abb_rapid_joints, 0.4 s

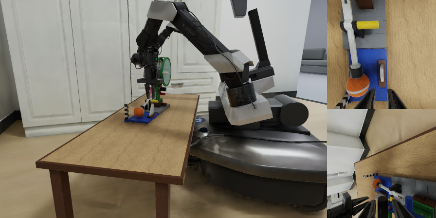R joints 19 121 -93 21 38 31, 425 -78 488, 7 76 -65, -9 -64 -76, 24. L joints -34 123 -88 39 10 65, 337 135 413, 0 0 -100, -99 11 0, 17. Camera 76 1048 600, 21 -95 -25, -98 -21 0
T_ROB_R: MoveAbsJ [18.6,121.1,-92.9,21.4,38.2,31.3], vmax, fine, tool0;
T_ROB_R: g_MoveTo 24.1;
T_ROB_L: MoveAbsJ [-33.6,123.4,-88.0,39.2,9.9,65.3], vmax, fine, tool0;
T_ROB_L: g_MoveTo 17.5;

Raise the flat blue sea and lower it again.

T_ROB_R: MoveAbsJ [18.9,121.2,-93.1,21.2,38.0,31.9], vmax, fine, tool0;
T_ROB_R: g_MoveTo 0.0;
T_ROB_L: g_MoveTo 19.1;
